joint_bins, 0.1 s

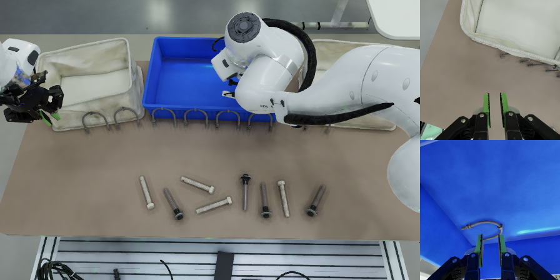R joints 12 29 20 -95 -40 135 -109, 676 -88 70, 39 -11 -91, 25 97 0, 25. L joints -20 -31 19 -143 12 124 -38, 438 412 188, 20 1 -98, 48 -87 9, 17. Camera -1 0 853, 49 3 -87, 2 -100 -2

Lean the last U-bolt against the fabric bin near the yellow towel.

129 134 127 136 127 126 126 73 128 128 128 128 128 128 128 51
